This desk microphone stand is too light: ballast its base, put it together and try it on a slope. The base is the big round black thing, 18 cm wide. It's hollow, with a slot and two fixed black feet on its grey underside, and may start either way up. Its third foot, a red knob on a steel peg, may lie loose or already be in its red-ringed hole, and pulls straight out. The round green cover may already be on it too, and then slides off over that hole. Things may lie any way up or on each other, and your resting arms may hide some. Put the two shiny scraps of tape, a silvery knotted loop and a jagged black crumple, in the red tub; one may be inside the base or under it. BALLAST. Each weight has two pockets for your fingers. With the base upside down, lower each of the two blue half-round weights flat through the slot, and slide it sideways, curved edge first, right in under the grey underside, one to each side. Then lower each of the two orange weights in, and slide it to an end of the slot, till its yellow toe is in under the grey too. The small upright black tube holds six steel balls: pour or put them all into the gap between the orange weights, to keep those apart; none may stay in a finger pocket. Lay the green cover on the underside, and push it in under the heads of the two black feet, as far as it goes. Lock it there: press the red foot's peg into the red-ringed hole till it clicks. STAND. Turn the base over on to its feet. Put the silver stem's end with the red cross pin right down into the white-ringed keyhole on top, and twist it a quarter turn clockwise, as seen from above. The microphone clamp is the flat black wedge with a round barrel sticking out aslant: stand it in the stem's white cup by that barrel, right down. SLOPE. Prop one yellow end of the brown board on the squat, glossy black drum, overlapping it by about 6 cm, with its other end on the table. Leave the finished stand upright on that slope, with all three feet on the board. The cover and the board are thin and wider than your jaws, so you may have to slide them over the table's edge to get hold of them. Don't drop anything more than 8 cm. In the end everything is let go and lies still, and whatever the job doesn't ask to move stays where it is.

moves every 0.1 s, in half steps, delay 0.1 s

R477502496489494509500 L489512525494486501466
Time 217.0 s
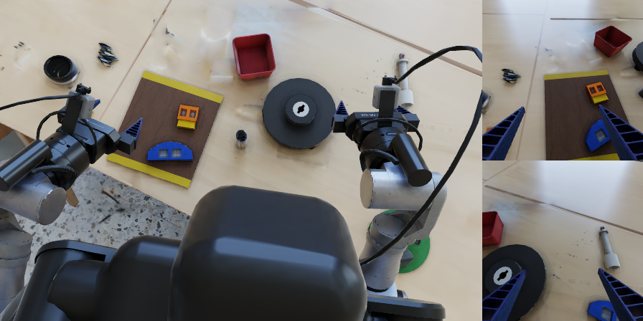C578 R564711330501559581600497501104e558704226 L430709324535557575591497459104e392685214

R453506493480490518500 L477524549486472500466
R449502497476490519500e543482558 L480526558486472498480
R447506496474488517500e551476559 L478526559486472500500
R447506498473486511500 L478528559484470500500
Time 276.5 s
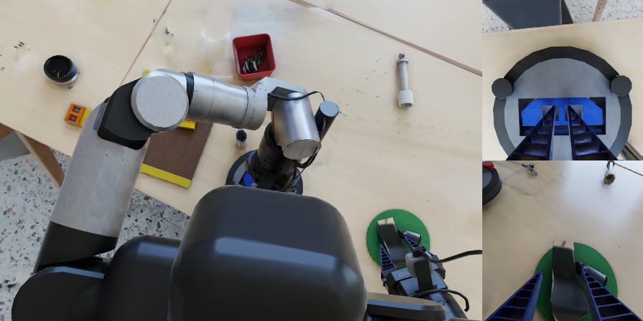C578 R581734255483561577595490529056e615626212 L506738282482593467413501549019e462638299

L505468513
L513476523500500500521
L510492521502498500521
L510498515500498500511
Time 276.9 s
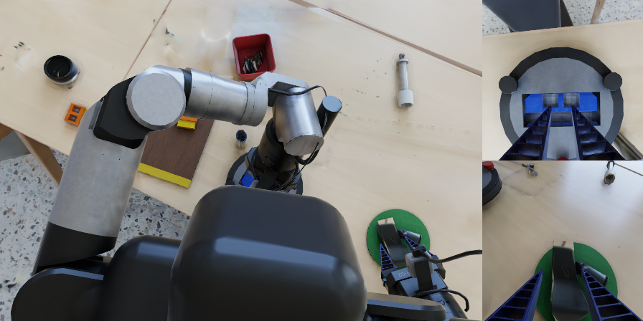C578 R581734255483561577595490529056e615626212 L508734285482593467413500549039e462637299

L507498511
L505498510
L505500506
L505500506
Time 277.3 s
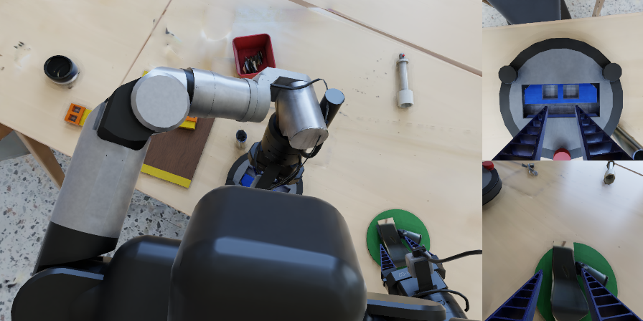C578 R581734255483561577595490529056e615626212 L509734287482593467413500549040e463637299

L505498508
L505498508
hold
hold
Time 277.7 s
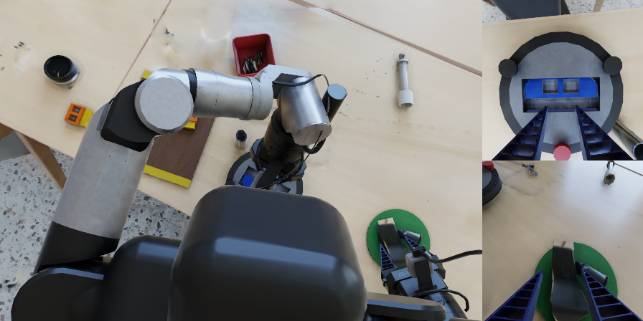C578 R581734255483561577595490529056e615626212 L510734289482593467413500549040e464638298

hold
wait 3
L498514498
L498528496
L493524489
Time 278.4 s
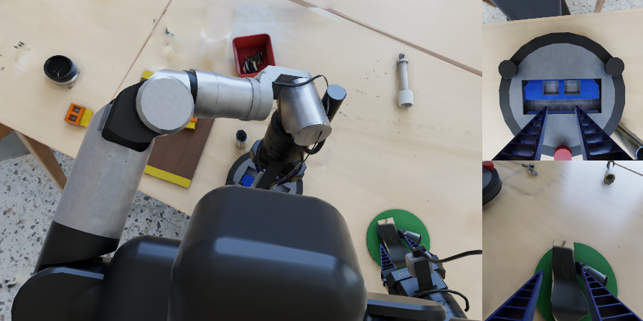C578 R581734255483561577595490529056e615626212 L510736288482593467413501549040e464639298

L488512481
L483506478
L486502479
L488500485
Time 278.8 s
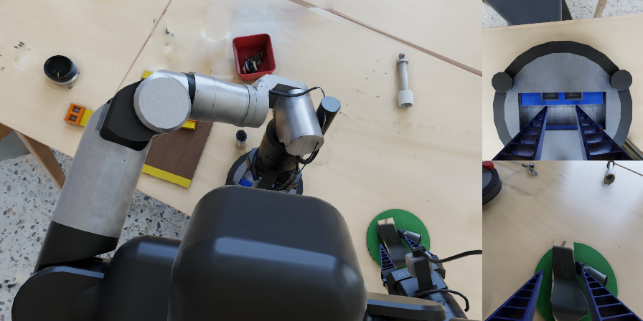C578 R581734255483561577595490529056e615626212 L507738283482592466413501549040e462639299

L493500493
L493500495
L495500494
L495500494
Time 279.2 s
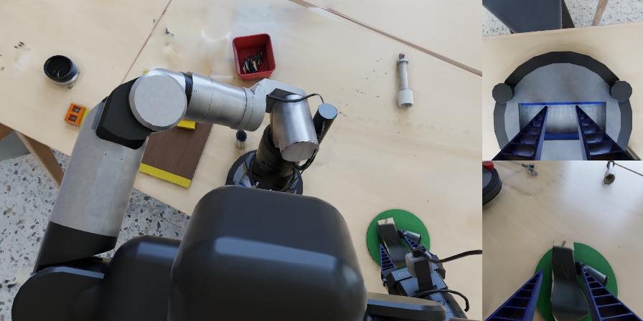C578 R581734255483561577595490529056e615626212 L506738281482592466413501549040e461638299

L493500495
L493500495
L493500493
L495500494
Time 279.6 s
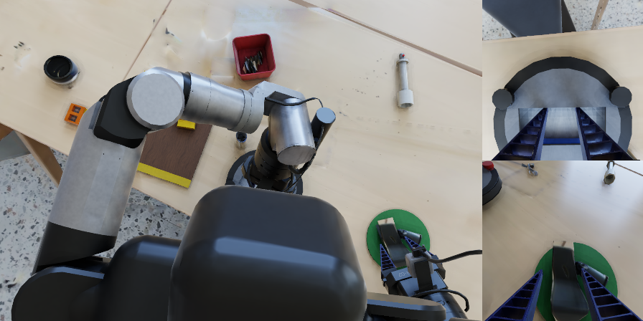C578 R581734255483561577595490529056e615626212 L505738280482593467413501549040e460638299

L496500498
hold
Le506492497
Le506492497
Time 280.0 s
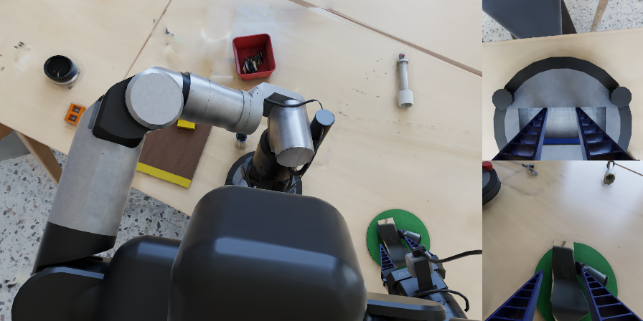C578 R581734255483561577595490529056e615626212 L505738280482593466413501549040e460637300

hold
hold
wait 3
R499504510489502495500
R496508519477504492500
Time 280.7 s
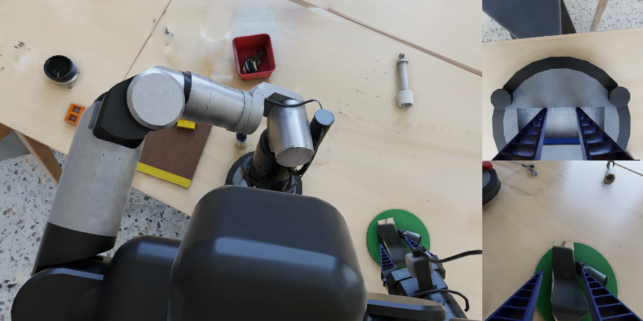C578 R582736254485565574595490529056e615624212 L505738280482593467413501549040e461637299

R489500531475502493500
R490500533475502493500
R490508533485502496500
R490512533
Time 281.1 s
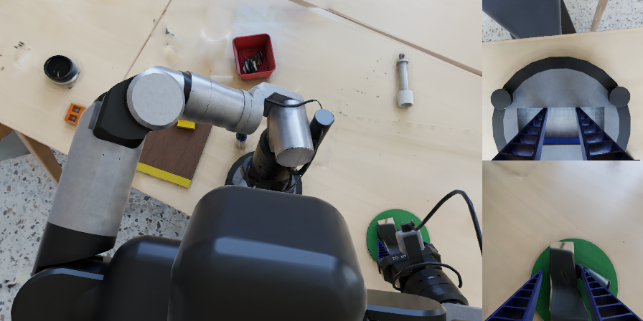C578 R581738259491578562595489528056e614620213 L505738280482593467413501549040e461637299

R492516523
R500510514
R501508512
R502510514
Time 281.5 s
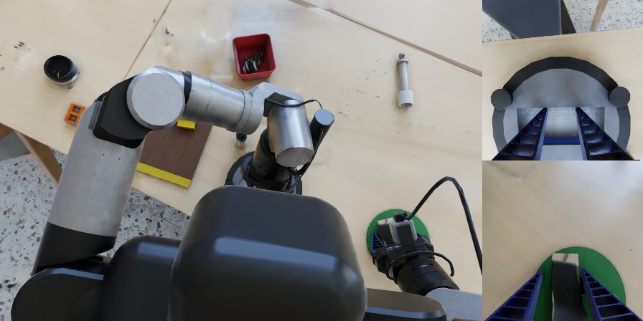C578 R579740262490578562595490528056e615623214 L505738280482593467413501549040e461637299

R502510514
R501508512
R503508512
R501508512
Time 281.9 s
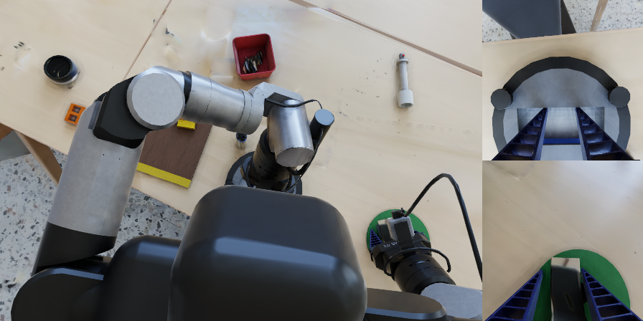C578 R579743264490578562595490528056e615626215 L505738280482593467413501549040e461637299

R501508512
R503502508500500500460
R505500506500500498460
R504500504500500498460
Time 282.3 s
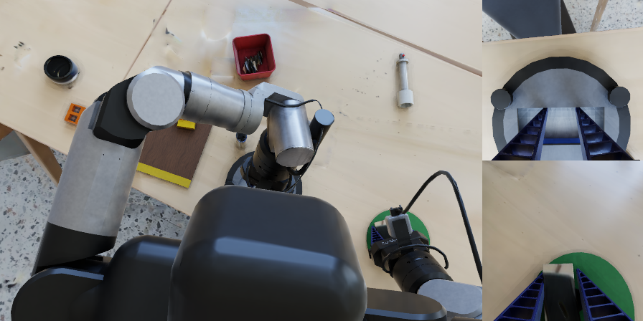C578 R579744265490578561595490529042e615627216 L505738280482593467413501549040e461637299

R504500504500500500460
R504500504500500500460
R504500504500500498460
R504500502
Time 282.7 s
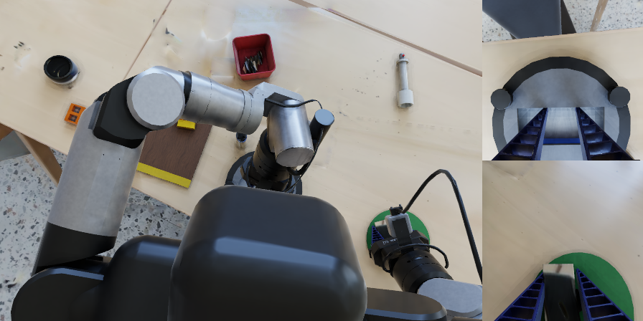C578 R579744265490579561595490529042e615627216 L505738280482593467413501549040e461637299

R504498502
R504498504
R502500502
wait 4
R509470513504504500490 L507474509
R517440524508508499490 L512448521
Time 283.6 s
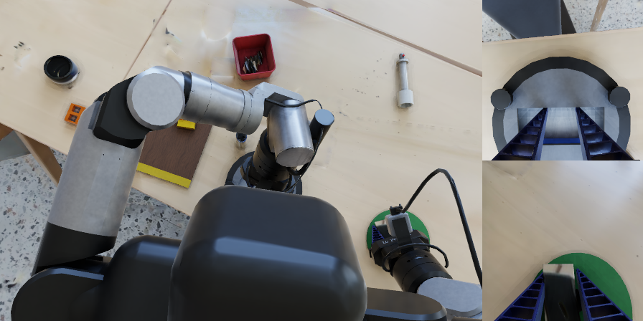C578 R580742265492578562596489527042e615626216 L505736280481592467413500549040e460635300

R525456544512514497490 L495440527502506498500
R528484557515518494490 L470444523502514496500
R533496561515518494490 L450470522497522494478
R537496558515520494490 L442494524495524490478
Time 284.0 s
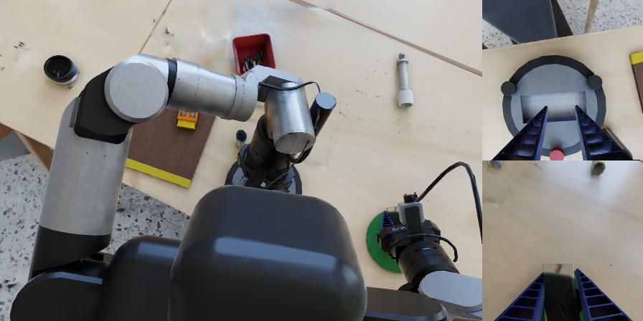C578 R586736275502572569598484513042e615625216 L501726285482593468419504558030e454629301

R541494558513522495490 L434506525495524492489
R540496556511522495490 L434506523497524492500
R545492558511524495490 L436506523497524492500
R544492556510526495490 L436506525497522490500
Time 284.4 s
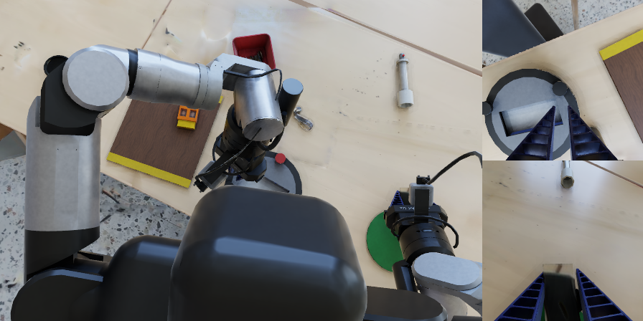C578 R595736286518566573598480494042e616632220 L487726290482593469432510572019e441628302

R548490555510526495490 L434506525499522490500
R550490553508526497490 L434506525499522492500
R540490534502520498490 L436506523499522492500e433514493
R528488517500514498490 L436506525499520492500e431516491
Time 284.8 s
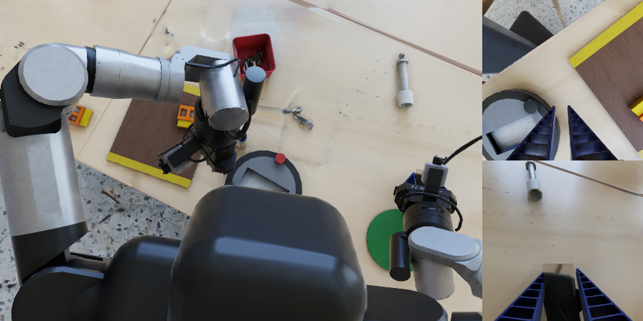C578 R605735294532564570595478476042e616635224 L474728296483595472447515583019e428628302

R525492509498512500490 L438504523499520492500
R525492509496512500490 L437504527501520492500
R527490509496510500490 L436506525501518492500
R527490509496510502490 L436506525501518492500
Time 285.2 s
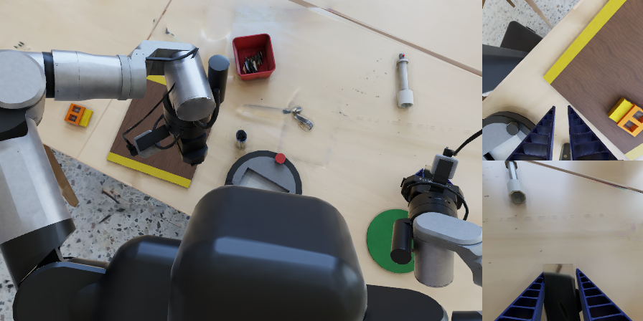C578 R609734295538567564592478468042e616634225 L461728302485596475461518591019e415629299

R529492505494510503490 L436506525501518492500
R529492505494510505490 L435506527501518492500
R528492503494510505490 L434506525501518494500
R531492505496508504490 L435506527503516494500
